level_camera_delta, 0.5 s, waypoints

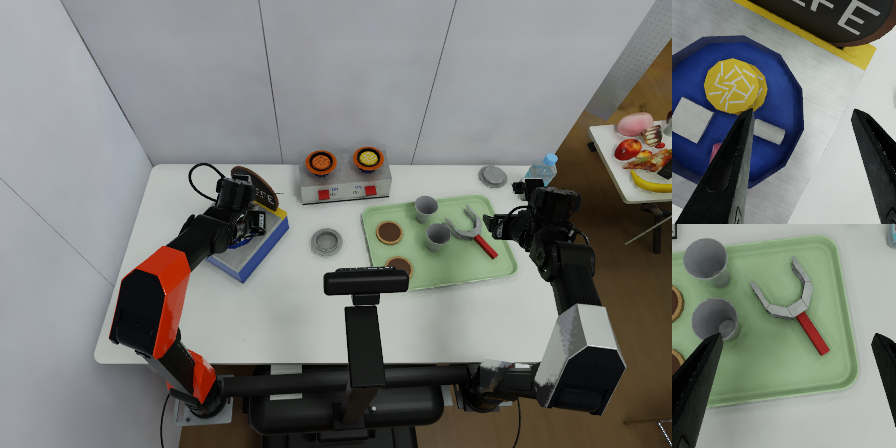R 384 727 474, -1 65 76, 100 0 1, 86. L -194 811 523, 7 76 64, 100 -3 -7, 57. Camera 955, 1 85 53, 100 -1 0

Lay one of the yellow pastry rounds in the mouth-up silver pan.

R500500500500500500499 L453529517490480502499
